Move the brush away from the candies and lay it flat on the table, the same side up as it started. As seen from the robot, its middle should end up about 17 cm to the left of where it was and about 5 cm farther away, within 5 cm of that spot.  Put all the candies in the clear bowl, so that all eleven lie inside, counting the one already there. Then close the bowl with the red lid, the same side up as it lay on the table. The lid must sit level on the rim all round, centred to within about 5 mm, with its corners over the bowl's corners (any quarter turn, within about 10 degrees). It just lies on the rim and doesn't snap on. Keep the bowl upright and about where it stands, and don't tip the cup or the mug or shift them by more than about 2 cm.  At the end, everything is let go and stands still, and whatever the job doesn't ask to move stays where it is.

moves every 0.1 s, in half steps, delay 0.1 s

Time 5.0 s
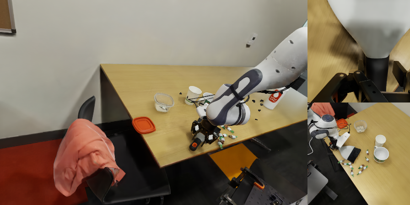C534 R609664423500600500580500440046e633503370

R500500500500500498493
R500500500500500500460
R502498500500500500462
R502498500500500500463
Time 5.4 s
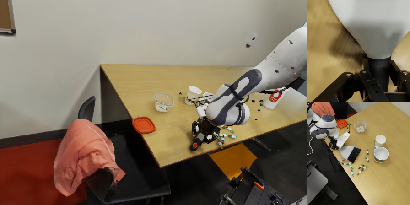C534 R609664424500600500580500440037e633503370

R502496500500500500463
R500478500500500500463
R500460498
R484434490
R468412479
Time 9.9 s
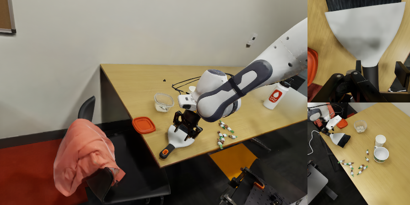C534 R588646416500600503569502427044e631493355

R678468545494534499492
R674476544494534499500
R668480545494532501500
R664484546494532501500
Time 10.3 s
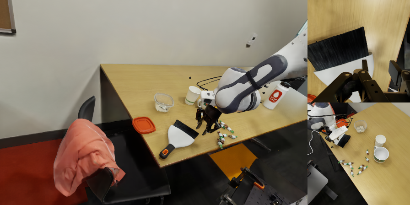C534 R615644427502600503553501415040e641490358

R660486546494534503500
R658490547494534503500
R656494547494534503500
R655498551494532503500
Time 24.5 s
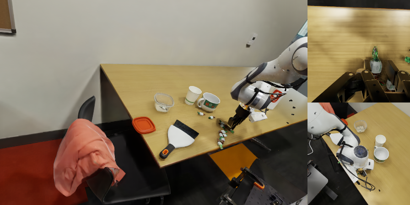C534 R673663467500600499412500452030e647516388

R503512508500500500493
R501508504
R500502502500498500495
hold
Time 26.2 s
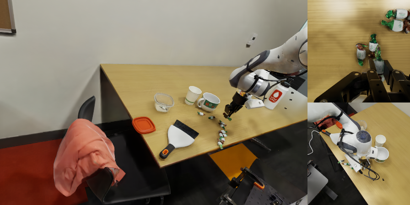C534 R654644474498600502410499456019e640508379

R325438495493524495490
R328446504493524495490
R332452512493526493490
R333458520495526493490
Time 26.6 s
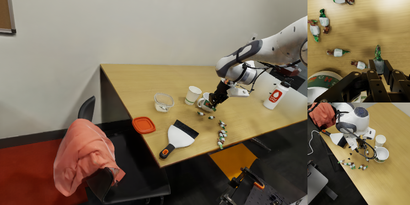C534 R623635474496600501407497465019e631506373

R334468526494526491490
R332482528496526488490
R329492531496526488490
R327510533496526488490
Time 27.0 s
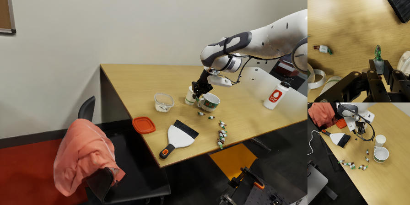C534 R595629476495600500403495475019e623511371

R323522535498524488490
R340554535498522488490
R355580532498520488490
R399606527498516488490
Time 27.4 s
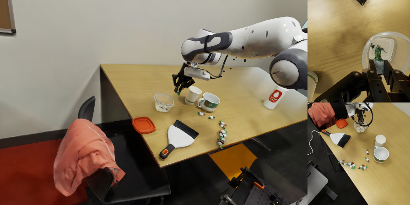C534 R569631479496600500401496485019e615524374

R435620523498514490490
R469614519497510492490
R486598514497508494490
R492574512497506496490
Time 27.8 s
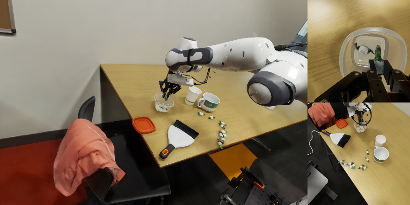C534 R562648481499600500401499488019e612540378

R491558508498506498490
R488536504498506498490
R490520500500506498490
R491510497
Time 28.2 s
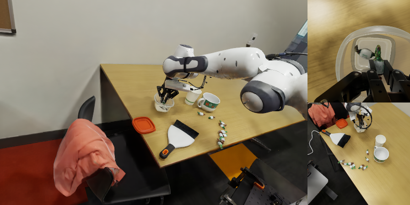C534 R562654483499600500401499488019e612547380

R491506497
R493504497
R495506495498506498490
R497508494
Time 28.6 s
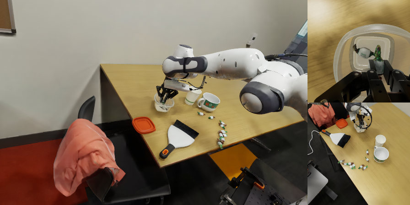C534 R561654483499600500401499490019e612548381

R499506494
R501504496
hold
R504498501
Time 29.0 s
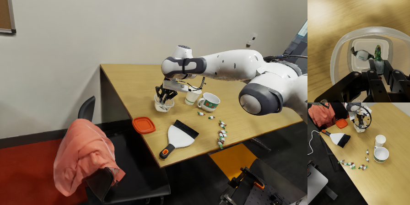C534 R561655482499600499400499491019e612549381

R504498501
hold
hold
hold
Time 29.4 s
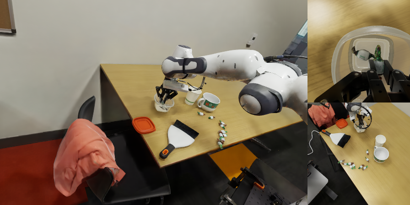C534 R561655482499600499400499491019e613549381

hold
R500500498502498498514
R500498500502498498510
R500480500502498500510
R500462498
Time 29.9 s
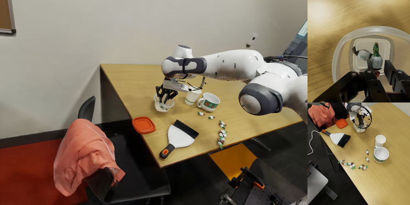C534 R561655482500600499400500491029e613548381

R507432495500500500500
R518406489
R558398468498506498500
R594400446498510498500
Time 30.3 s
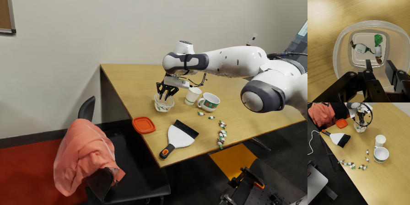C534 R561646484499600501400499491028e613542379

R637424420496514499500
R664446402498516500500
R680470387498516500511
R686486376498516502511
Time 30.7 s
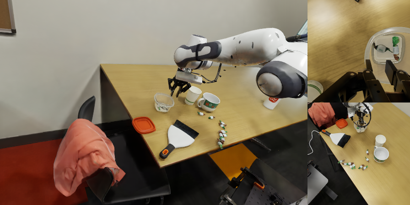C534 R580637479502600500400502500030e615525373

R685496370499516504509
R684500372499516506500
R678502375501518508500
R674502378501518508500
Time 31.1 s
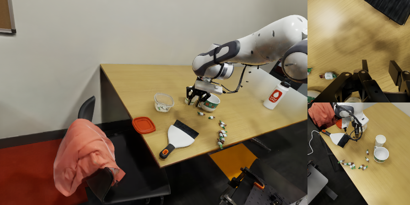C534 R607639465503600498400503509040e620510367

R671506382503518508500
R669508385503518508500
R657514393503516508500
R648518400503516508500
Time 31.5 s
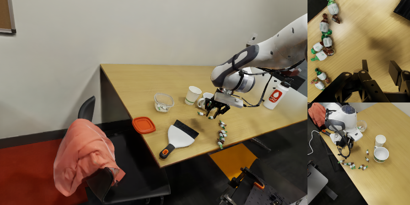C534 R632642452503600497402503519040e627501364

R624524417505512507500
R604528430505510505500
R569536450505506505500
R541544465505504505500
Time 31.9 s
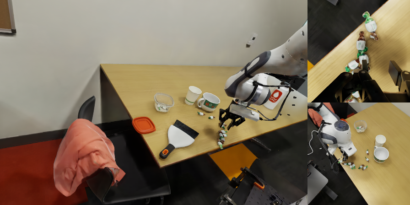C534 R649648443501600497403502525040e633499365

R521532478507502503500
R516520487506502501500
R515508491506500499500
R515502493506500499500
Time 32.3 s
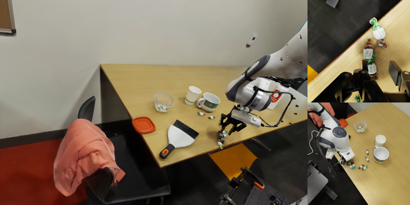C534 R650652441500600497403501525040e634500367

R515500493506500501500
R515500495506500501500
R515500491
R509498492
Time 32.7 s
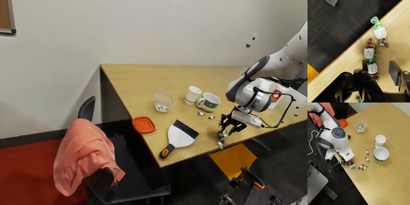C534 R651652441500600499403500525040e634500367

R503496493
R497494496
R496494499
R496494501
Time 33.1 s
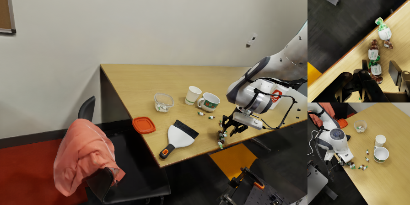C534 R652652440500600499403500525040e634499367

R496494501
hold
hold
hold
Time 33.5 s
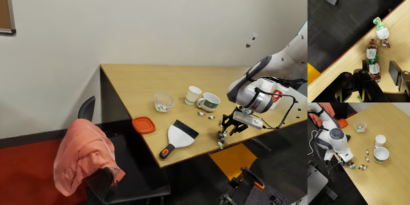C534 R651651440499600500403499525040e635499367

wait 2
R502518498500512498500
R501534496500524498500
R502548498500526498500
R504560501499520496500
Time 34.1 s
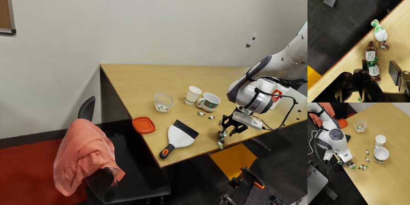C534 R651653439497600499405498531040e634500368

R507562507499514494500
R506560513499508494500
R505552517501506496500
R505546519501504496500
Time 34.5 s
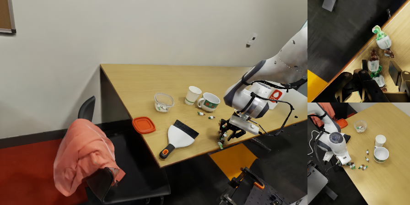C534 R651660437498600498407499536040e633503371

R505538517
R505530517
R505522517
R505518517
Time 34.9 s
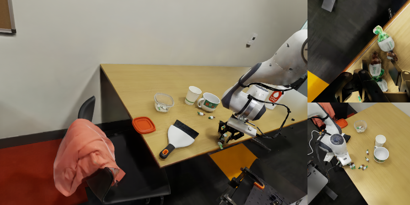C534 R651663437498600498407499537040e633505373

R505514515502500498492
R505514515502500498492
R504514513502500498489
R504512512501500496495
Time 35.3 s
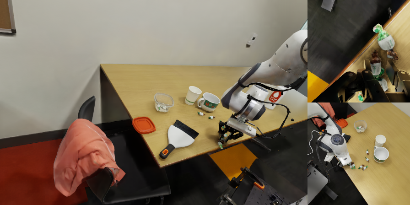C534 R652663438498600499407499537029e632506374

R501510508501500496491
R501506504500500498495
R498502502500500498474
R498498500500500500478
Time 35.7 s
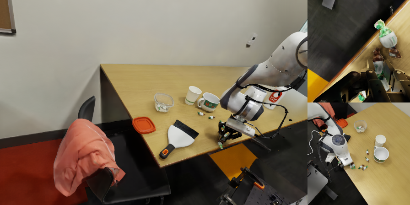C534 R652665440500600499407500536019e632508375

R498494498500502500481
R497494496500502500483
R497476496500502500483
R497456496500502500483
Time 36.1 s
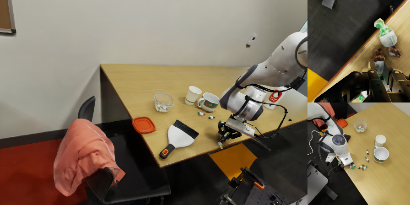C534 R652664440500600500407500536018e631507374

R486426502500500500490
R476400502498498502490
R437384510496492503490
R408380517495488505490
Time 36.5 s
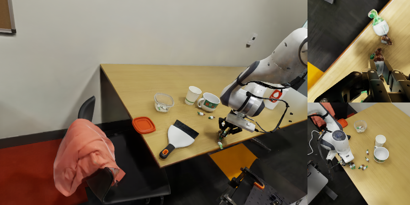C534 R649655445502600502406501534018e630504369

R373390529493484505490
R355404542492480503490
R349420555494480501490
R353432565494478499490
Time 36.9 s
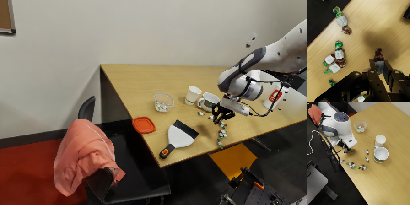C534 R626640452498600502403498524018e628499361

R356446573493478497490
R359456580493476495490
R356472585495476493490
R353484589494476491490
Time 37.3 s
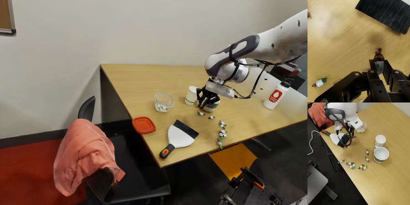C534 R598629463496600501401496510018e621505362

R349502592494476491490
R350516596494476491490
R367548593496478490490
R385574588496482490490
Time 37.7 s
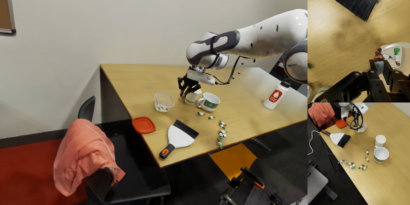C534 R573630474496600501400496497018e615519369

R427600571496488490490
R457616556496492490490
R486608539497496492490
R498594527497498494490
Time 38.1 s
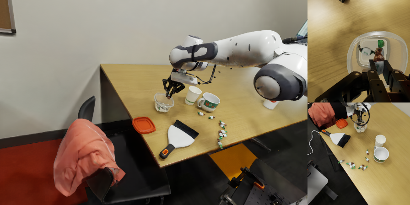C534 R565645480498600500400498491018e612534375

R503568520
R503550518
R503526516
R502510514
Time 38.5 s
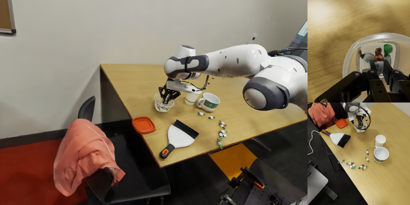C534 R565655481500600499401500490018e611543379

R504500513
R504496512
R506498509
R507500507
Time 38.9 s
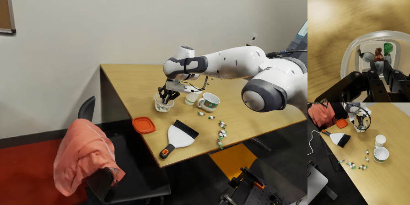C534 R564655482499600500400499491018e612545380

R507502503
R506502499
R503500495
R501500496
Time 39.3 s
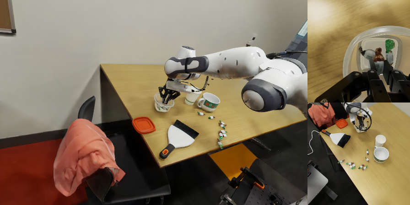C534 R565655483499600499400499492018e612545380

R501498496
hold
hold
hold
